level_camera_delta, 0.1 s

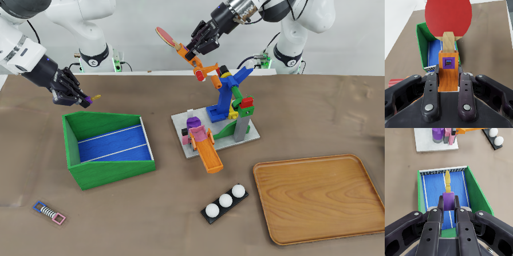R -283 645 543, 57 82 -3, 15 -14 -98, 16. L 3 590 685, -71 64 -30, -20 22 96, 31. Camera 896, 2 82 58, 100 -2 0

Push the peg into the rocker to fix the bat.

R575487549500495481484 L503499502500500500469
